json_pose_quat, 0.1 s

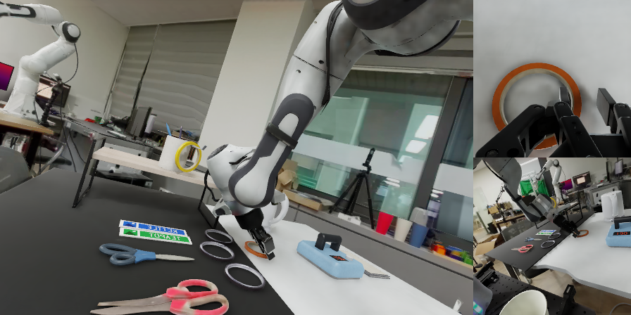R 585 -80 22, -5 -71 -70, -100 7 0, 36. Camera 50 397 264, 88 -47 0, -44 -84 30
{"arm": {"position": [0.585, -0.080, 0.022], "rotation": [0.282, 0.631, -0.673, 0.264], "gripper": 0.036}}

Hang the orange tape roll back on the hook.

{"arm": {"position": [0.588, -0.082, 0.017], "rotation": [0.279, 0.631, -0.675, 0.262], "gripper": 0.000}}
